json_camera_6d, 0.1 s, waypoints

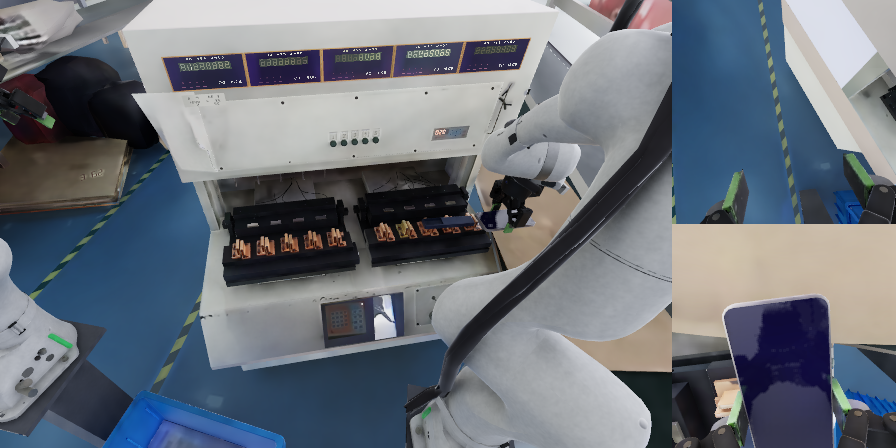R 472 -7 958, 0 72 70, 17 69 -71, 73. L -692 -232 768, 9 30 95, 99 12 -13, 88. Camera 772, 0 -72 -70
{"right": {"position": [0.472, -0.007, 0.958], "rotation": [0.986, -0.117, 0.121, 0.169, 0.687, -0.707], "gripper": 0.073}, "left": {"position": [-0.692, -0.232, 0.768], "rotation": [0.148, -0.948, 0.283, 0.985, 0.116, -0.125], "gripper": 0.088}}

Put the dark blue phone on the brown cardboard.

{"right": {"position": [0.497, -0.005, 0.958], "rotation": [0.980, -0.139, 0.140, 0.197, 0.682, -0.705], "gripper": 0.034}, "left": {"position": [-0.692, -0.232, 0.768], "rotation": [0.148, -0.948, 0.283, 0.985, 0.116, -0.125], "gripper": 0.088}}
